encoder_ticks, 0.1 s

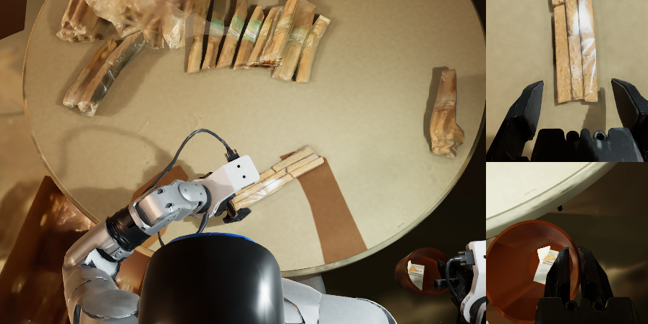R joints 42 -46 -23 14 37 7 46, 115 -385 26, 69 10 -72, 8 -99 -7, 9. L joints -33 33 -44 -20 -38 69 -9, 248 -9 25, 28 -54 -79, -88 -47 1, 67. Camera 2 -9 850, 36 -1 -93, -1 -100 1
2524,1520,1782,2211,2474,2133,2572,9,1677,2421,1552,1816,1621,2839,1949,67

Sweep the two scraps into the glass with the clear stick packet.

2569,1481,1720,2155,2529,2185,2584,0,1685,2446,1600,1766,1589,2872,1951,72
